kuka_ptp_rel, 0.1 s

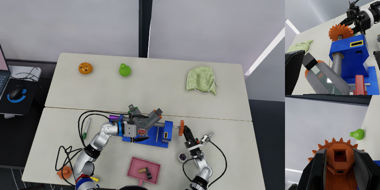R joints -29 -21 -31 27 93 54 17, 381 -208 143, 90 39 16, 18 0 -98, 28. L joints -66 42 -29 8 -31 9 -55, 340 -23 239, 19 -95 -24, -88 -6 -47, 81. Camera 39 -18 1109, 47 3 -88, 6 -100 0

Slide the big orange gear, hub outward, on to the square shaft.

R: PTP_REL {A1 0.23, A2 0.72, A3 0.07, A4 -0.97, A5 0.07, A6 -0.20, A7 -0.66}
R: GRIP(0.0)
L: GRIP(81.8)
